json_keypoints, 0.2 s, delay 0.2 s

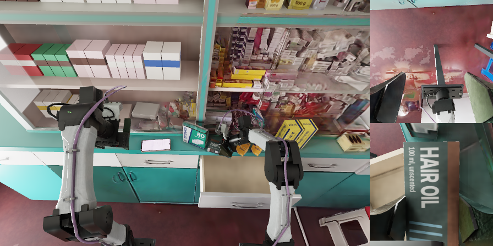R 475 -135 225, 22 68 -69, 95 -32 0, 64. L 276 314 510, 44 -2 -90, -2 -100 1, 87. Camera -100 46 1067, 67 3 -75, 4 -100 0
{"right": {"points": [448.5, -216.8, 308.3, 435.4, -121.5, 225.1, 515.4, -148.1, 224.8]}, "left": {"points": [223.3, 316.7, 617.9, 275.1, 260.6, 511.0, 277.1, 367.6, 509.4]}}

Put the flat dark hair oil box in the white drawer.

{"right": {"points": [437.5, -217.4, 335.8, 427.6, -122.8, 252.7, 502.0, -147.5, 252.7]}, "left": {"points": [223.2, 316.6, 617.9, 275.0, 260.6, 511.0, 277.0, 367.5, 509.4]}}
